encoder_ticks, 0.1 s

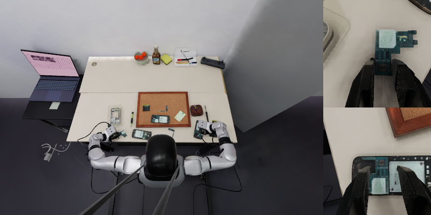R joints -25 -81 31 12 30 1 67, 246 -251 49, 14 52 -84, 97 -26 0, 33. L joints -16 79 -48 41 -54 -26 -61, 221 317 11, 38 -55 -75, -82 -57 1, 20. Camera -46 -2 1002, 44 1 -90, 1 -100 -1
1763,1126,2401,2180,2387,2057,2810,33,1862,2945,1505,2513,1435,1748,1350,20

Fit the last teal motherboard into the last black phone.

1763,1126,2401,2180,2387,2057,2810,34,1880,2987,1512,2460,1417,1773,1358,13
